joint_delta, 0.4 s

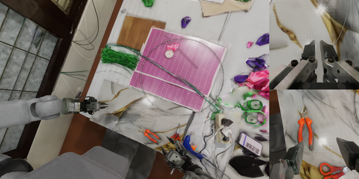R joints -52 -35 -26 135 47 11 -25, 197 -238 135, 12 56 -82, 98 -20 1, 57. L joints -54 -12 115 -138 -56 35 12, 263 142 98, 16 -45 -88, -94 -33 0, 10. Camera 382 -136 776, 4 21 -98, 32 -93 -19

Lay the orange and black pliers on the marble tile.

done
